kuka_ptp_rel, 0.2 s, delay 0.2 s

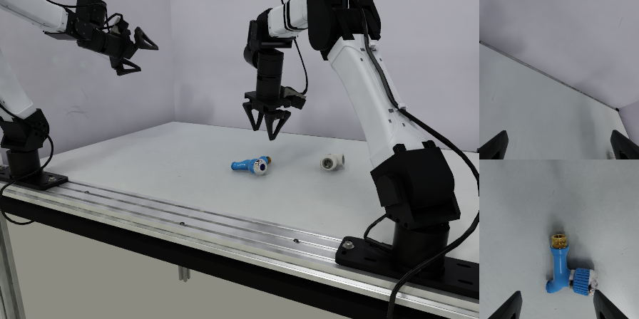R joints 48 132 121 -67 1 75, 340 -36 99, 16 14 -98, -45 -87 -20, 62. L joints 5 68 49 0 22 -35, 395 372 269, 91 -30 -30, -4 -77 64, 94. Camera -486 -391 294, 85 44 -29, 46 -89 0

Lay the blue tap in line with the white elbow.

R: PTP_REL {A1 0.02, A2 1.25, A3 -3.36, A4 4.70, A5 -0.03, A6 0.11}
R: GRIP(62.3)
